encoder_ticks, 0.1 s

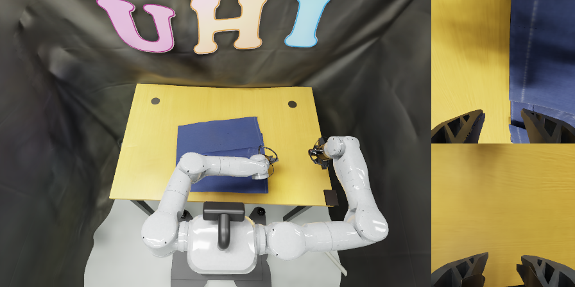R joints 9 -6 -10 -89 5 0 73, 425 -469 172, 25 7 -97, 97 3 25, 30. L joints 12 -100 15 -70 36 13 -54, 459 -245 61, 53 -31 -79, -1 93 -37, 31. Camera -94 22 1266, 47 1 -88, 3 -100 1
2153,1977,1935,1037,2104,2050,2880,30,2188,905,2224,1251,2463,2197,1431,31

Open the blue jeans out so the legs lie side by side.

2153,1977,1935,1037,2104,2050,2880,31,2196,900,2230,1259,2465,2200,1435,32
